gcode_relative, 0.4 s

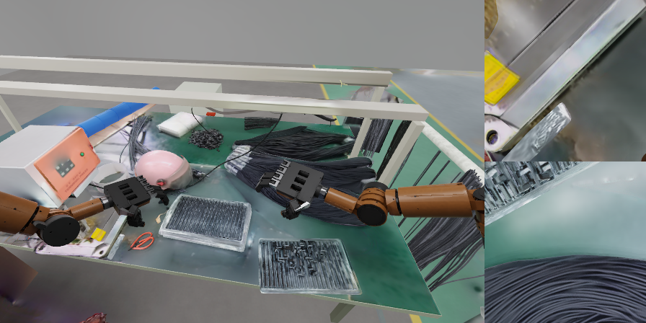R 628 -145 154, 14 4 -99, -93 -34 -15, 111, tips -94 -59 160, -148 -175 145, -124 -197 143, -38 -91 42, -19 -109 35. L 648 405 49, -8 12 -99, 99 -9 -9, 111, tips -95 60 160, -148 176 144, -124 198 142, -36 90 43, -18 109 35. Base. Head 0 39. Camera 95 -1 787, 78 0 -63, 0 -100 0

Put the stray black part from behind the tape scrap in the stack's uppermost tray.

T1 G91 G1 X0.0 Y0.0 Z0.0 A0.0 B0.0 C0.0 S110.0
T2 G91 G1 X1.0 Y-6.8 Z0.4 A0.2 B0.9 C0.1 S110.6
